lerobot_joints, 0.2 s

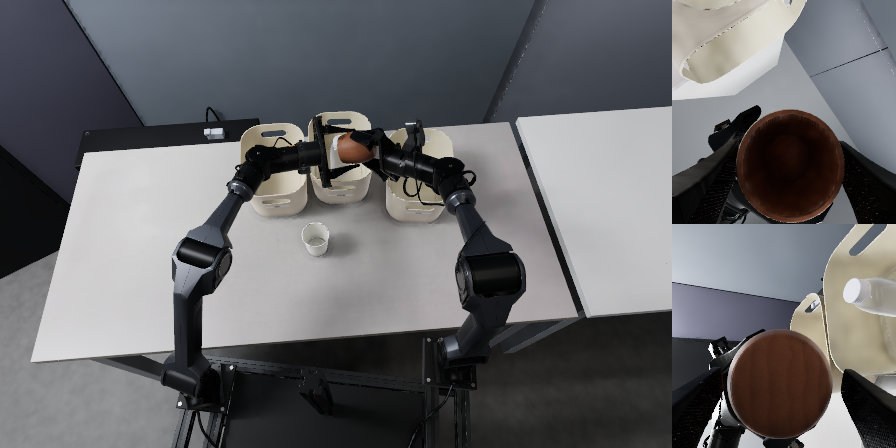R joints 8 97 -70 90 45 -25, 451 -130 292, 64 71 -28, -6 -31 -95, 93. L joints -33 131 -115 -85 53 -49, 462 -101 284, 19 -97 -15, 80 6 60, 75. Camera -144 -29 1062, 46 -2 -89, -9 -100 -2
{"right_j1.pos": 7.6, "right_j2.pos": 97.4, "right_j3.pos": -70.2, "right_j4.pos": 89.7, "right_j5.pos": 44.8, "right_j6.pos": -25.0, "right_grip.pos": 94, "left_j1.pos": -33.2, "left_j2.pos": 130.6, "left_j3.pos": -115.1, "left_j4.pos": -84.7, "left_j5.pos": 52.8, "left_j6.pos": -49.3, "left_grip.pos": 75}

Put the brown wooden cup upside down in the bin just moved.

{"right_j1.pos": 7.6, "right_j2.pos": 97.6, "right_j3.pos": -71.1, "right_j4.pos": 89.4, "right_j5.pos": 44.0, "right_j6.pos": -24.8, "right_grip.pos": 60, "left_j1.pos": -33.2, "left_j2.pos": 130.6, "left_j3.pos": -115.1, "left_j4.pos": -84.6, "left_j5.pos": 52.8, "left_j6.pos": -49.3, "left_grip.pos": 60}
